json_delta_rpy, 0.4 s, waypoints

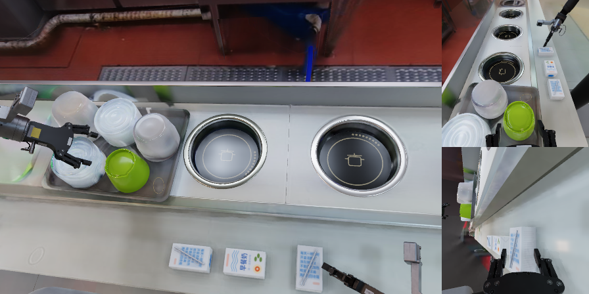R 251 -303 51, 48 79 -38, -1 -43 -90, 50. L 455 283 277, 5 -73 -68, -100 -6 -1, 70. Camera 103 -189 961, 46 19 -87, 10 -98 -16

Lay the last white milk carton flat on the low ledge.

{"right": {"position": {"x": 0.9, "y": -19.5, "z": 21.9}, "rotation": {"roll": -0.6, "pitch": -0.5, "yaw": -0.5}, "grip": 0.88}, "left": {"position": {"x": 0.1, "y": 0.2, "z": 0.1}, "rotation": {"roll": -0.1, "pitch": 0.0, "yaw": 0.1}, "grip": 1.00}}
